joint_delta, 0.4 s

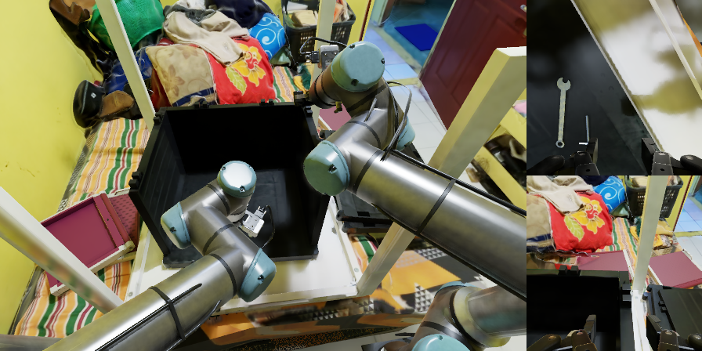R joints -52 -84 -100 -50 62 -149, 605 -163 436, 70 -5 -72, -6 -100 2, 55. L joints 38 -99 122 -109 -76 -108, 386 126 170, 14 21 -97, -82 58 0, 50. Camera 10 60 871, 63 -9 -77, -14 -99 0

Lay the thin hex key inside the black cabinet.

L500499499501499500501
